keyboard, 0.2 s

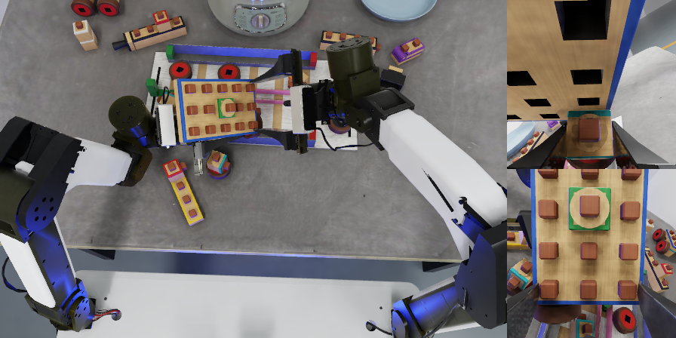R 3 609 345, -87 46 18, -7 -48 87, 77. L -34 654 330, 100 -3 6, 7 47 -88, 31. Camera 795, -1 94 35, 100 1 0

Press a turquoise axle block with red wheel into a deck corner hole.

R> d2 r11 j2 x41 L> a9 f13 w13 k3 q3 j1 x31
